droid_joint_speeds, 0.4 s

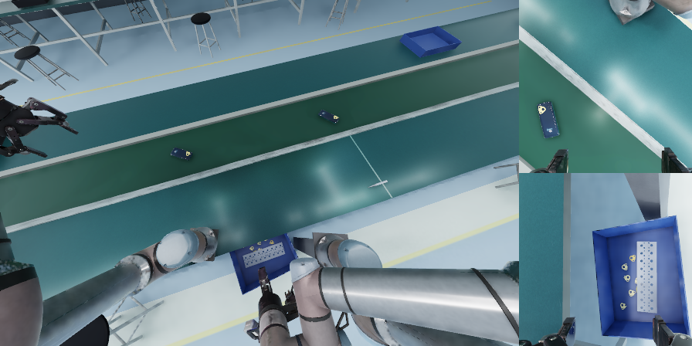R joints 192 -102 144 -134 -111 -8, -103 -4 90, 35 12 -93, -87 -32 -37, 78. L joints 120 -102 86 -73 -90 -30, 271 612 438, 0 0 -100, -87 50 0, 88. Camera 61 5 778, 38 5 -92, 6 -100 -3

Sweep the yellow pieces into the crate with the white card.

[-0.01, 0.00, 0.00, 0.01, 0.01, 0.01, 0.00, 0.00, 0.00, 0.00, 0.00, 0.00, 0.00, 0.00]
